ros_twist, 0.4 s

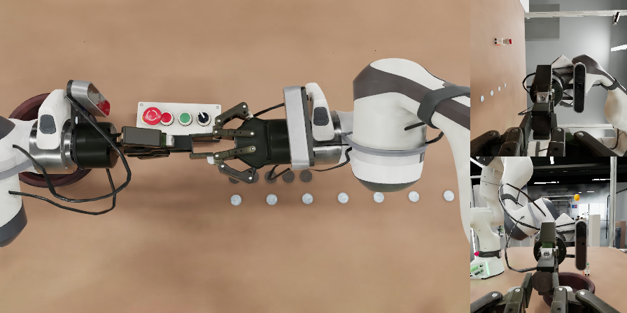R 401 -62 258, -7 100 -1, 100 7 0, 28. L 404 -42 258, 4 -100 0, 0 0 100, 27. Camera 267 -113 892, 18 -2 -98, 2 -100 2

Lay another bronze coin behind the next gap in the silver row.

right_twist: {linear: {x: 0.003, y: -0.066, z: -0.006}, angular: {x: -0.18, y: 0.00, z: 0.00}}
right_gripper: {position: 0.000}
left_twist: {linear: {x: 0.000, y: 0.067, z: -0.003}, angular: {x: 0.17, y: 0.02, z: -0.03}}
left_gripper: {position: 0.038}
